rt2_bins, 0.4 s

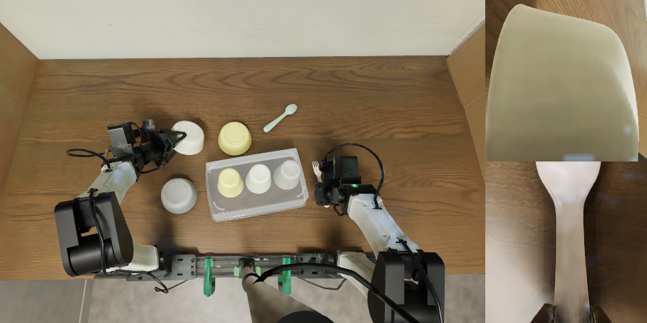R 224 -250 32, 25 4 -97, 12 -99 -1, 17. L 372 202 113, 55 -65 -53, 35 -39 85, 46. Camera 33 15 910, 32 0 -95, -1 -100 0

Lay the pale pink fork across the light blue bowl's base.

0 128 129 140 128 128 129 255 128 128 128 128 128 128 248
